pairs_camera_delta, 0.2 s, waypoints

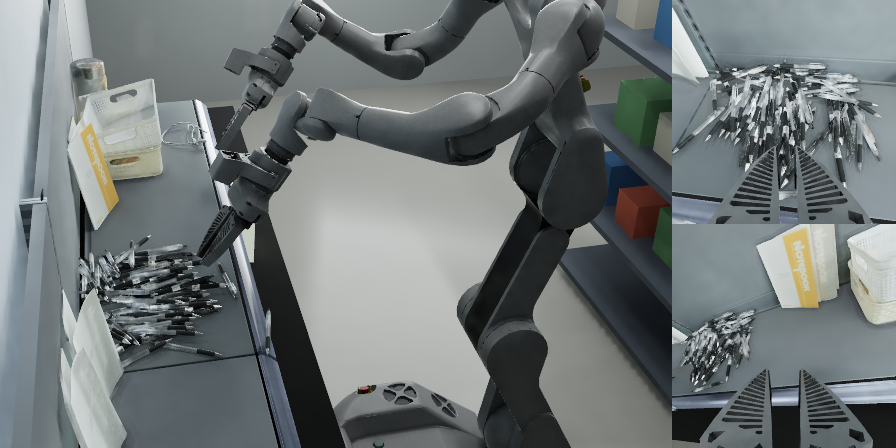R -254 -178 2142, -53 85 -4, -21 -8 98, 40. L -252 61 1855, -58 79 22, -34 -47 81, 22. Base. Camera 1069, 0 -86 -50

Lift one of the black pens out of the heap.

R: position x=+0 y=+0 z=+0 rotation rx=+0.1 ry=+0.0 rz=+0.0 grip=-1 | L: position x=-7 y=+18 z=+6 rotation rx=+0.1 ry=-0.1 rz=-0.2 grip=+1 | base forward=+0 left=+0 turn_left=+0.0
